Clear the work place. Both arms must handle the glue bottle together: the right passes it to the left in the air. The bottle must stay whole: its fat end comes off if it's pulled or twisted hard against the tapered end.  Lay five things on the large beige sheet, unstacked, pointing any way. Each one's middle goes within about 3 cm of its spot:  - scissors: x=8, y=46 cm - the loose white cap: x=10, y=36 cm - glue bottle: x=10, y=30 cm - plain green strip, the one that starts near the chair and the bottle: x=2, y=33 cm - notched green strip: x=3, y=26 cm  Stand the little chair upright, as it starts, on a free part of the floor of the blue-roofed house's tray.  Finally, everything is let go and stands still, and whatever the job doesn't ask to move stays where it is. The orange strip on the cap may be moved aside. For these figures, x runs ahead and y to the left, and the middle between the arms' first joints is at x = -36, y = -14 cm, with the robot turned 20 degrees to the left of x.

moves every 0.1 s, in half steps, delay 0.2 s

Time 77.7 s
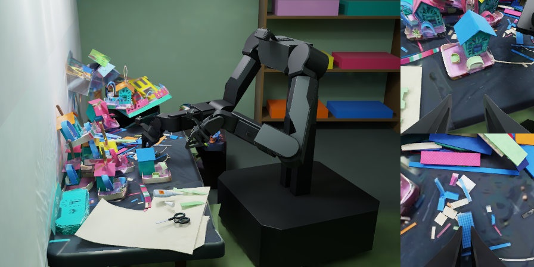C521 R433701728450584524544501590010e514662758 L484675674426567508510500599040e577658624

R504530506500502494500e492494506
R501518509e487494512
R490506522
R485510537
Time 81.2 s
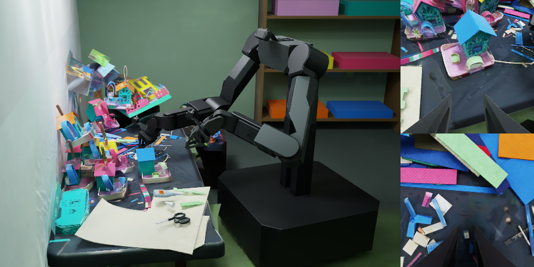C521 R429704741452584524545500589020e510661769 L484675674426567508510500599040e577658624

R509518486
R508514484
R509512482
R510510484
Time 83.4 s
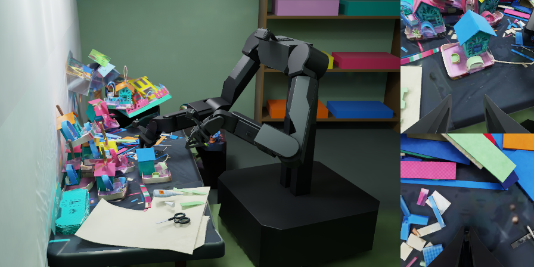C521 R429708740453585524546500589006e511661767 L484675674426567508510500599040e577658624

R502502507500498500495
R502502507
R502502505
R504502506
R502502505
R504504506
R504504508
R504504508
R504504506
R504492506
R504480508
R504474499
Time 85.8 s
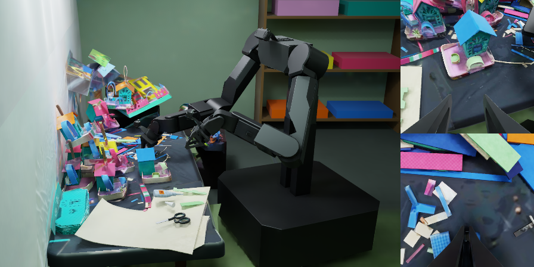C521 R431707737453585524545500589006e512662766 L484675674426567508510500599040e577658624

hold
hold
R499496497
R499496497
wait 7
R498498499500500500514
R498498499500500500510
R498498499500500500507
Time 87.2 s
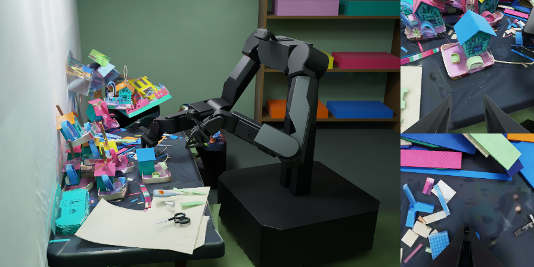C521 R432707737453585524545499589007e512662766 L484675674426567508510500599040e577658624

hold
hold
hold
R500488500
R502474501
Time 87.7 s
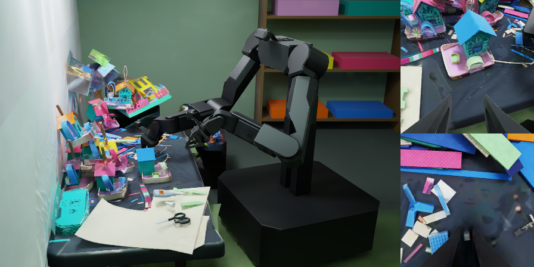C521 R432707737453585524545499589015e512662766 L484675674426567508510500599040e577658624

R500460494499494502500
R499458491499488502500
R502468488502478501527
R509480482501470496527
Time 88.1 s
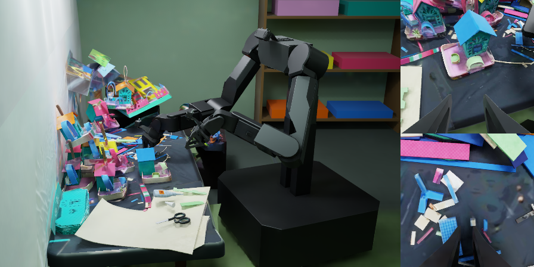C521 R435704732456587520542500591015e512662766 L484675674426567508510500599040e577658624

R510488484501476498515
R509496493503482499500
R504502506503492499500
R497502520
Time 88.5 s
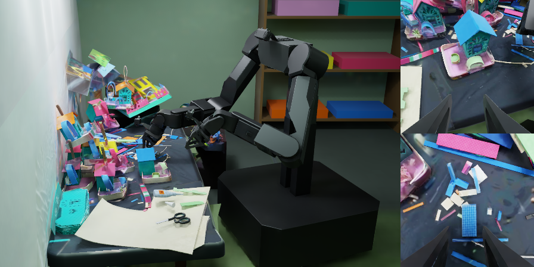C521 R437699725455589510524501597041e511661769 L484675674426567508510500599040e577658624

R496504524
R496504524
R494504523
R494504523
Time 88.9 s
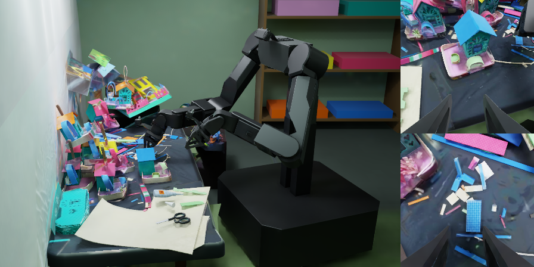C521 R437699723455589509521501598041e511662769 L484675674426567508510500599040e577658624

R496504518
R499502508
hold
hold
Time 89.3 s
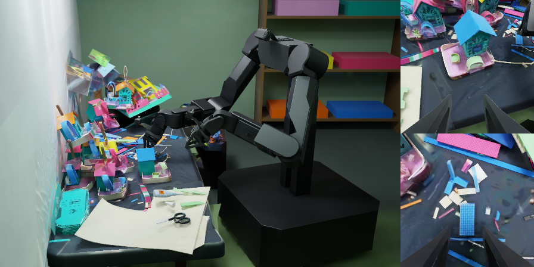C521 R437700726455589510522500597041e511662771 L484675674426567508510500599040e577658624

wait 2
R497516501
R497530501
R501542503
R506550502502502494500
R510542495500500494500
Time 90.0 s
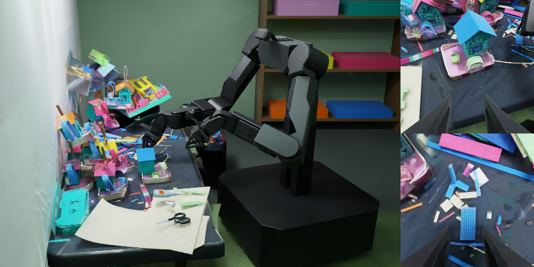C521 R435701727452587510521501598041e511662771 L484675674426567508510500599040e577658624

R512532485498500495500
R510522482
R510518482
R510516484
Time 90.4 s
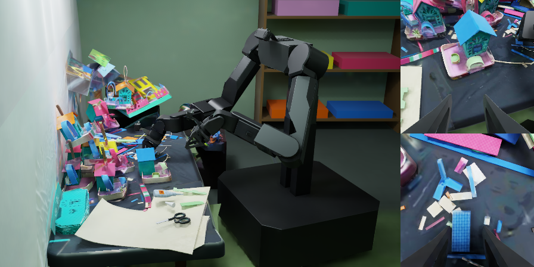C521 R435707729452587511522500597041e513663771 L484675674426567508510500599040e577658624

R509512486
R512510485
R512510485
R510510484
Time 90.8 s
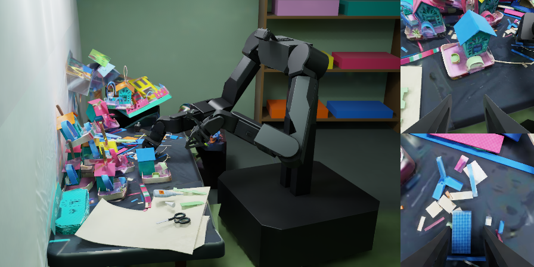C521 R435708728453587511522500597041e513663770 L484675674426567508510500599040e577658624

R510508484
R509508486
R509508486
R508508488
R508508488501498496468
R508506488501498496468
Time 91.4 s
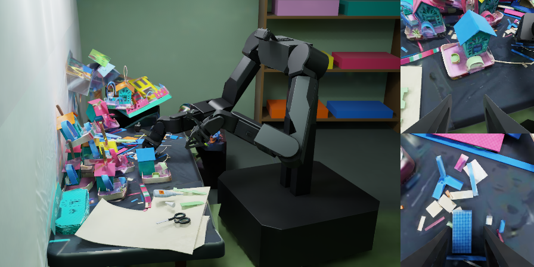C521 R435708728453588511523501597042e513663770 L484675674426567508510500599040e577658624

R507508486499496496481
R508500490499496497488
R508500490499498497488
R507500492500498500488
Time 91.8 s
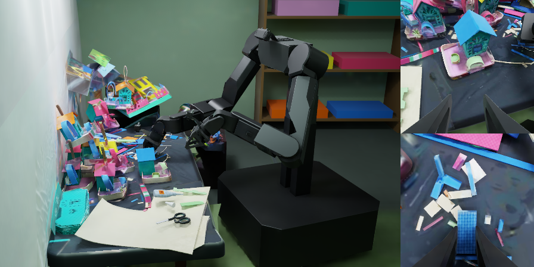C521 R435708729454588511523500597022e513663770 L484675674426567508510500599040e577658624

R506502494
R505500498
hold
hold
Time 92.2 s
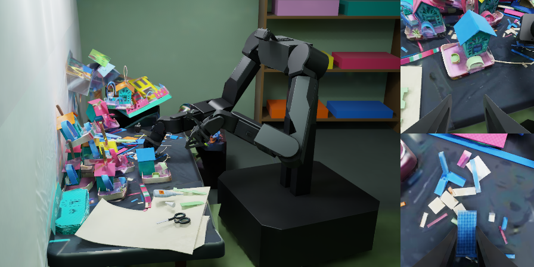C521 R436708727454588510522500597022e513663769 L484675674426567508510500599040e577658624

R503502503
R503504503
R501504503
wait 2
R501490503
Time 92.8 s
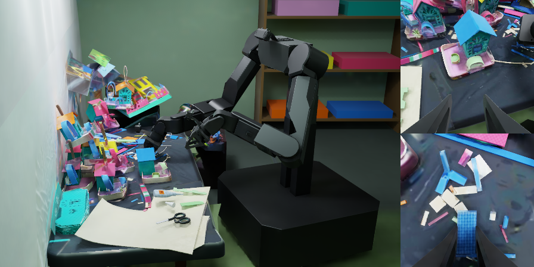C521 R436708727454588510522500598022e513663769 L484675674426567508510500599040e577658624

R501480503
R493474508
R481468517
R466472530500502506490
R457478542502502507490
